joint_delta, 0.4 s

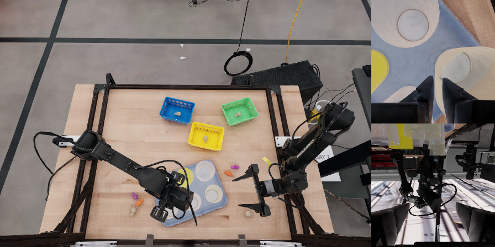R joints 57 80 17 63 49 0, -199 -177 200, -14 99 2, -99 -14 -1, 79. L joints -27 120 103 -60 3 -2, -217 61 107, -14 -17 -98, -90 43 5, 4. Camera -302 16 1030, 41 0 -91, 0 -100 1

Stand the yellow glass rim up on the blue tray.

R500485493491491503501 L507565554465514516496
